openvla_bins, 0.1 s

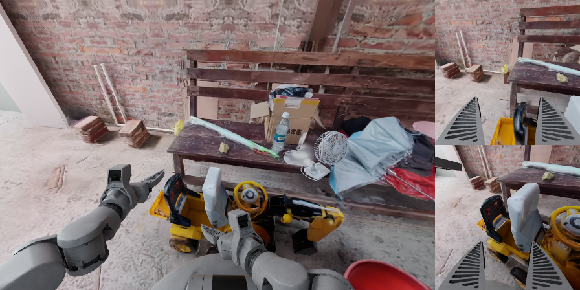R -2 278 623, -39 5 92, 91 -12 40, 94. L -269 105 659, -4 -25 97, 100 -3 4, 119. Base. Camera 1059, 0 -80 -60

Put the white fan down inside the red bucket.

128 128 128 128 128 128 203 128 128 128 128 128 128 255 128 128 126
